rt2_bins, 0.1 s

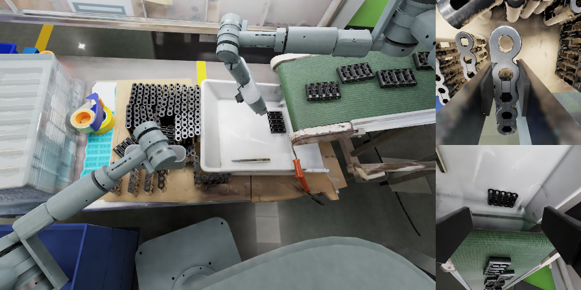R 573 -384 198, 3 -56 -83, 100 0 4, 88. L 454 1 86, 4 -1 -100, -29 -96 0, 22. Base. Head -21 67. Camera 215 -20 792, 35 -25 -90, -33 -94 13

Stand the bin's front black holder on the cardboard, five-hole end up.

0 130 112 120 117 130 113 0 132 132 124 130 126 128 231 128 128 128 128 128
